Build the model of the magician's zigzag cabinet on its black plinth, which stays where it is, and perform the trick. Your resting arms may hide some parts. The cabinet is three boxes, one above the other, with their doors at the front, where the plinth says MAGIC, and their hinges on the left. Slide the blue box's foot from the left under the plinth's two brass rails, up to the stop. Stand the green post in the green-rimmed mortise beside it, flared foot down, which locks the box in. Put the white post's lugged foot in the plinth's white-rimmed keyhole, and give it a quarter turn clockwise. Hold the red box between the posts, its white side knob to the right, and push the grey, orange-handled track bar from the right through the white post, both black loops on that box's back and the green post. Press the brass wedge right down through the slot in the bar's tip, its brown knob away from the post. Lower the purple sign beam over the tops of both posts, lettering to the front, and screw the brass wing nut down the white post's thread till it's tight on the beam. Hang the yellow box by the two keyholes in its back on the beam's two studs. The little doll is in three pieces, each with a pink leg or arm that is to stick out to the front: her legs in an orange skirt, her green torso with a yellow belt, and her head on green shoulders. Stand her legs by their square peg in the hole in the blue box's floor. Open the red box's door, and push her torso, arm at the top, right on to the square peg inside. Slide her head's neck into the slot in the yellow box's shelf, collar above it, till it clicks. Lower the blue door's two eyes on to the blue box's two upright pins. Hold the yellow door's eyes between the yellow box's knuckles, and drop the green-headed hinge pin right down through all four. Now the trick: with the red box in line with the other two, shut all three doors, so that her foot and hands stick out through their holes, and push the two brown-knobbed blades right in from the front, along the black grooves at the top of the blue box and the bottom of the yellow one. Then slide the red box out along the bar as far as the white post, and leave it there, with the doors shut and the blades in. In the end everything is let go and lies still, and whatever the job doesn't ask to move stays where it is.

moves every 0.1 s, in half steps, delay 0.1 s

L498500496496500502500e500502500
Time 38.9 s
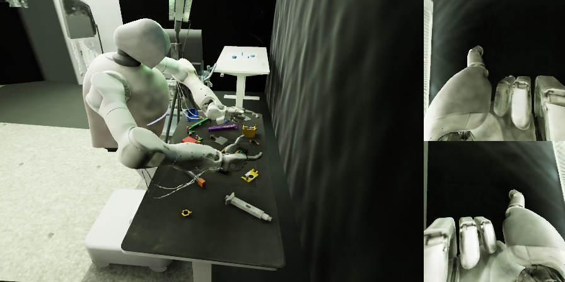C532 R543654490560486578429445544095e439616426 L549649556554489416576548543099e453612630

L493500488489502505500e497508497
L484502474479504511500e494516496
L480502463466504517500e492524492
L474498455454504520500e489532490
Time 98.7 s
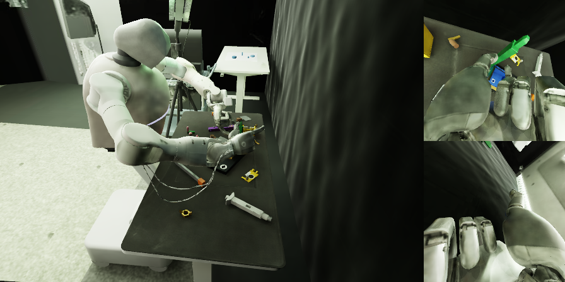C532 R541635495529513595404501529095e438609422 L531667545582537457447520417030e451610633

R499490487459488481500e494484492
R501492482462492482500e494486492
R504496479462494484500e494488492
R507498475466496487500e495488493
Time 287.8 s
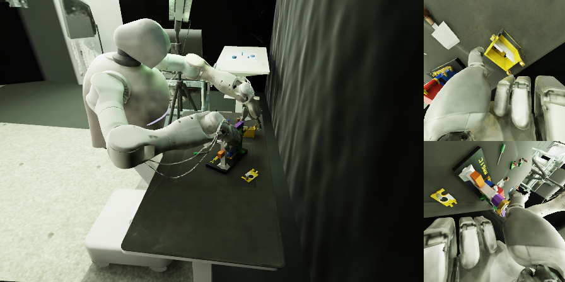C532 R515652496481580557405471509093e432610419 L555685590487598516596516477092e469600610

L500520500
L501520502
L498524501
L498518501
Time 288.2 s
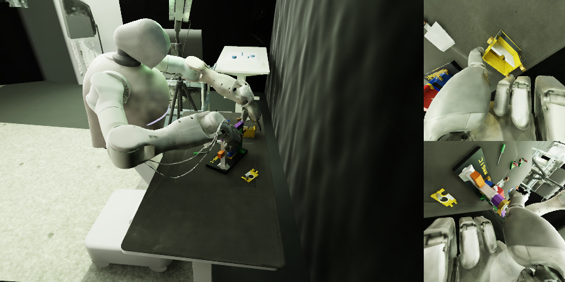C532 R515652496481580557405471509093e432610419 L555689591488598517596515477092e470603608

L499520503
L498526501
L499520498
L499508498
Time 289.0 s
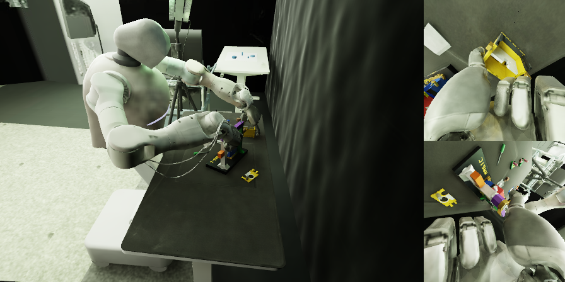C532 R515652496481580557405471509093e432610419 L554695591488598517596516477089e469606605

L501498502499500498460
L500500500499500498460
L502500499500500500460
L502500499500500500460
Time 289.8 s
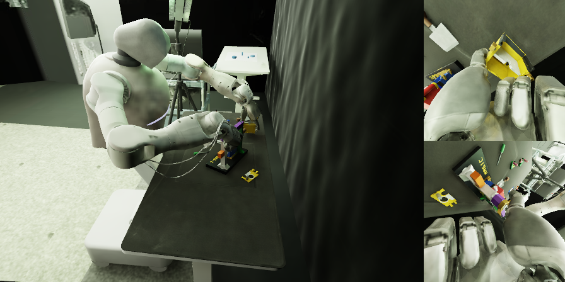C532 R515652496481580557405471509093e432610419 L553685590488598517596515476076e469599613

L502414504
L501414502
L503452503
L503490501
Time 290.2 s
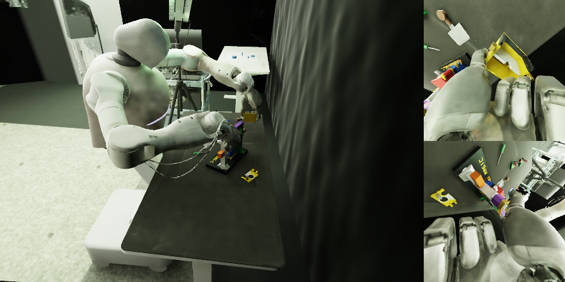C532 R515652496481580557405471509093e432610419 L553668590489598517596515476076e467590620

hold
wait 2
L501502493499500498490e500502500
L502504475493504494490e498510501
L507506451488508488490e497518503
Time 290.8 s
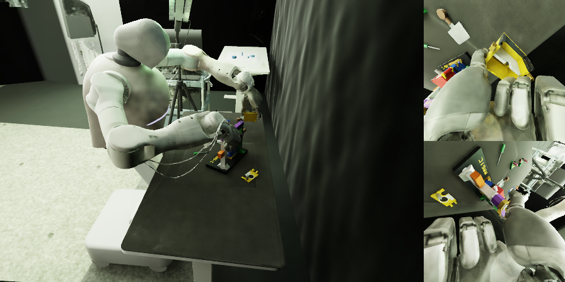C532 R515652496481580557405471509093e432610419 L553667589490598515596514476076e467590620

L511506430483510481490e495528502
L511500410476512475490e491536504
L512488399470512472490e487540506
L514468393463512466490e485546506
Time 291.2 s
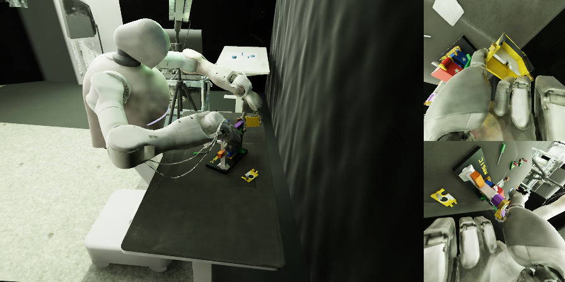C532 R515652496481580557405471509093e432610419 L556667572506600500594494467076e465596621

L513444394459508461490e480548509
L513420405456502458490e476550510
L512396423451498454490e473552512
L509372446449494453490e467552514
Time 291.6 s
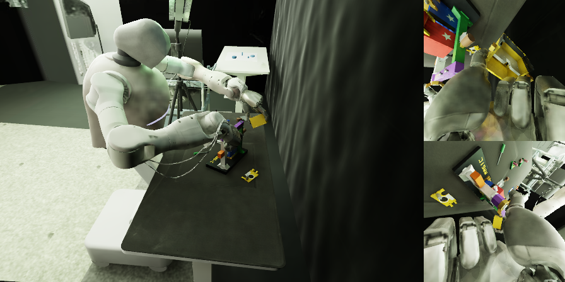C532 R515652496481580557405471509093e432610419 L559652549536588468585455471076e461607623

L506356478448488451490e464550513
L499344507448484451490e461546515
L487340536448482451490e459542516
L479344562453482453490e459538516
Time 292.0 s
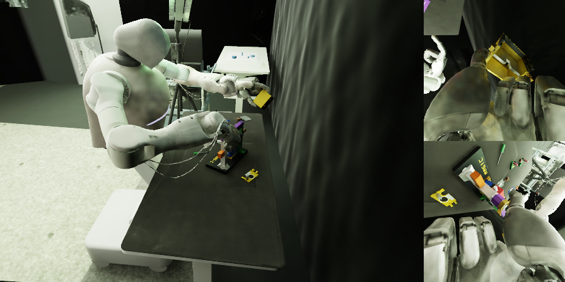C532 R515652496481580557405471509093e432610419 L560617545567549444561421504076e453617626

L468354577457482456490e460534513
L459368586460482459490e462530512
L454388585466484462490e464524512
L454408579472486466490e469518509
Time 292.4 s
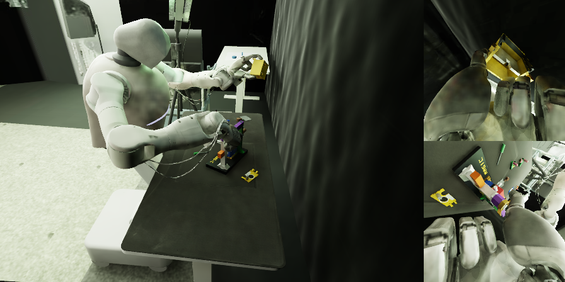C532 R515652496481580557405471509093e432610419 L553585562584505446529412538076e444624629

L457426567477488473490e475514507
L466450548485490480490e481510506
L480472529493494488490e488506503
L491490510e496502502
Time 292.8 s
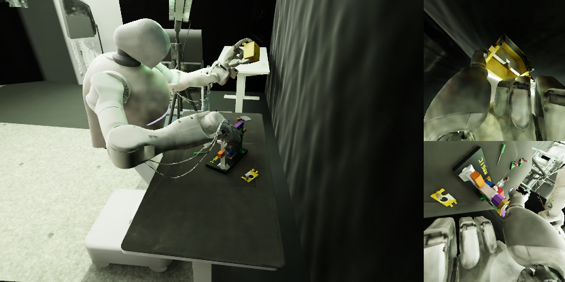C532 R515652496481580557405471509093e432610419 L546571574587482454510415552076e440627630

hold
hold
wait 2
L499522494496504506490e493506499
L494582476485510522490e476524495
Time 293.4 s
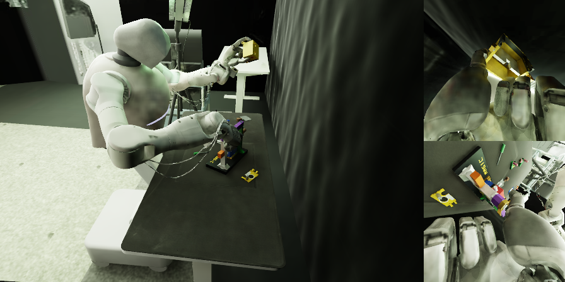C532 R515652496481580557405471509093e432610419 L545571575587481454510416553076e438628630

L480652454472518541490e451542489
L459702441460522554490e430554485
L434724435456520563490e413554481
L413720435453516567490e406546480
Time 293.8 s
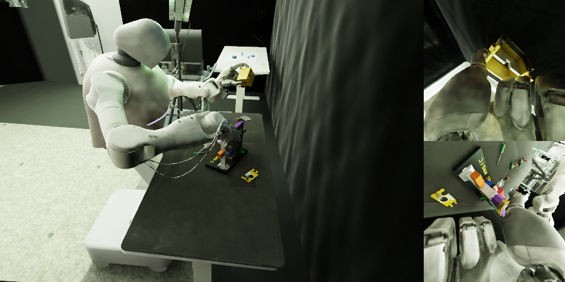C532 R515652496481580557405471509093e432610419 L538605565584497445542439567076e427636628

L403692442456512563490e410534483
L410648454464508553490e424522485
L440586474479504533490e452512490
L476530491492500512490e481504495
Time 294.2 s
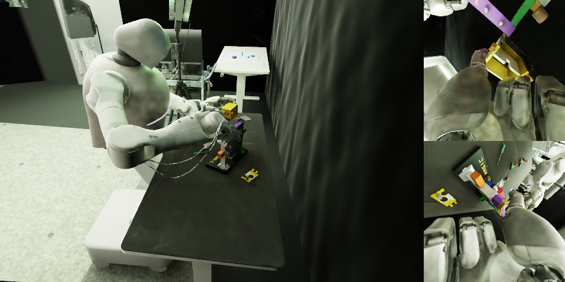C532 R515652496481580557405471509093e432610419 L520641554576514437564483575076e410643625

L497504497
hold
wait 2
L502520469e511514475
L498550400e532534429
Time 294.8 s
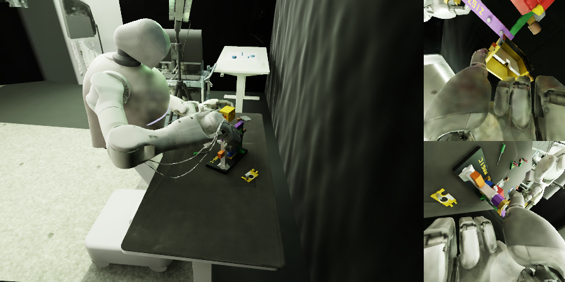C532 R515652496481580557405471509093e432610419 L518644552576515437565487575076e409644623

L494544381e537536420
L496514436e519516459
L501500488
hold
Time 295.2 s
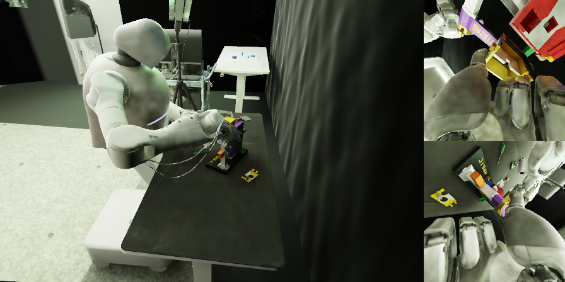C532 R515652496481580557405471509093e432610419 L518651536576515437565487575076e414649612

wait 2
L502500499
L505500496
L505500496e480512474
L505500496e470516467
L505504496
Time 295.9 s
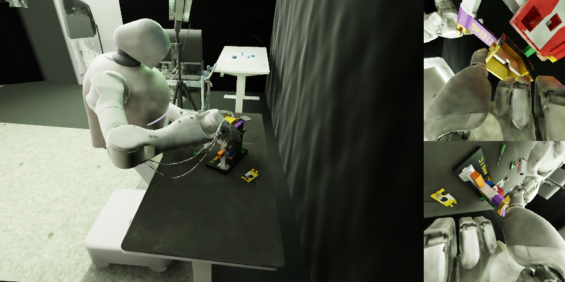C532 R515652496481580557405471509093e432610419 L519650536576515437565487575076e412650609

L505502496
L505500496e478510470
L505500496e472512460
L504502494
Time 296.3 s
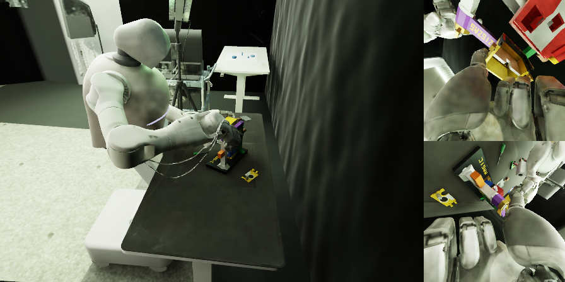C532 R515652496481580557405471509093e432610419 L520651535576515437565487575076e409652604

L507500495
L507500495e490506476
L505500496e490506476
L505500496
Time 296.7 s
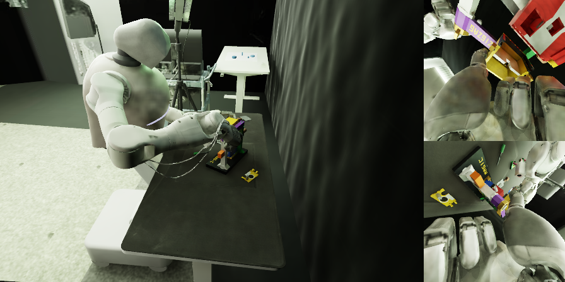C532 R515652496481580557405471509093e432610419 L521651534576515437565487575076e407653600

L507500495
L503500497e498502490
hold
hold
